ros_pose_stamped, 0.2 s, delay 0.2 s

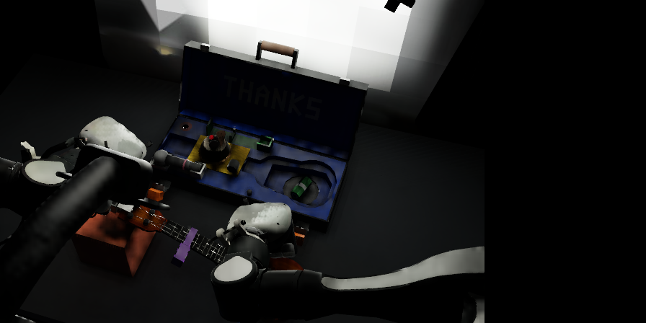R 322 -74 78, 3 44 -90, 100 -1 3, 90, tips -44 -131 68, -43 -13 76, -30 -74 2, -42 -74 -12, -52 -71 -29. L 338 178 157, 1 7 -100, 100 -7 1, 35, tips 10 -99 78, 11 -39 79, 18 -73 14, 36 -72 6, 55 -70 -2. Camera -148 -204 938, 60 20 -77, 31 -95 0
right_pose: {position: {x: 0.3222, y: -0.0739, z: 0.0780}, orientation: {x: -0.689, y: -0.689, z: -0.168, w: 0.149}}
right_gripper: {position: 0.0900}
right_thumb: {thumb_x: -0.0438, thumb_y: -0.1310, thumb_z: 0.0677}
right_index: {index_x: -0.0432, index_y: -0.0128, index_z: 0.0757}
right_middle: {middle_x: -0.0298, middle_y: -0.0743, middle_z: 0.0022}
right_ring: {ring_x: -0.0416, ring_y: -0.0737, ring_z: -0.0116}
right_little: {little_x: -0.0521, little_y: -0.0713, little_z: -0.0294}
left_pose: {position: {x: 0.3383, y: 0.1785, z: 0.1565}, orientation: {x: -0.731, y: -0.682, z: -0.027, w: 0.022}}
left_gripper: {position: 0.0348}
left_thumb: {thumb_x: 0.0103, thumb_y: -0.0995, thumb_z: 0.0780}
left_index: {index_x: 0.0110, index_y: -0.0392, index_z: 0.0794}
left_middle: {middle_x: 0.0183, middle_y: -0.0729, middle_z: 0.0144}
left_ring: {ring_x: 0.0363, ring_y: -0.0723, ring_z: 0.0055}
left_little: {little_x: 0.0553, little_y: -0.0705, little_z: -0.0017}

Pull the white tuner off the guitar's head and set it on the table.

right_pose: {position: {x: 0.3218, y: -0.0722, z: 0.0537}, orientation: {x: -0.690, y: -0.688, z: -0.167, w: 0.149}}
right_gripper: {position: 0.0950}
right_thumb: {thumb_x: -0.0439, thumb_y: -0.1301, thumb_z: 0.0678}
right_index: {index_x: -0.0433, index_y: -0.0131, index_z: 0.0757}
left_pose: {position: {x: 0.3395, y: 0.1821, z: 0.1352}, orientation: {x: -0.733, y: -0.679, z: -0.027, w: 0.022}}
left_gripper: {position: 0.0410}
left_thumb: {thumb_x: 0.0104, thumb_y: -0.0990, thumb_z: 0.0779}
left_index: {index_x: 0.0110, index_y: -0.0395, index_z: 0.0793}
